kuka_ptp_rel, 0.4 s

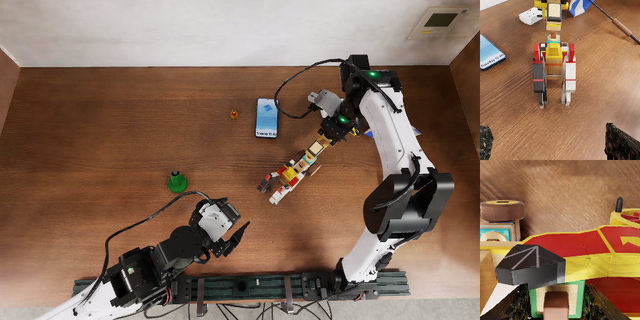R joints 0 111 103 -76 0 -42, 396 -247 159, 12 0 -99, 67 -74 8, 31. L joints -60 33 26 -17 -10 -4, 161 30 203, 60 -69 -41, -76 -65 -1, 74. Camera 14 29 860, 39 -2 -92, -2 -100 1

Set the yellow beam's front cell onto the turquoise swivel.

R: PTP_REL {A1 -0.02, A2 2.05, A3 0.21, A4 -0.11, A5 -0.16, A6 0.38}
R: GRIP(0.0)
L: GRIP(74.0)
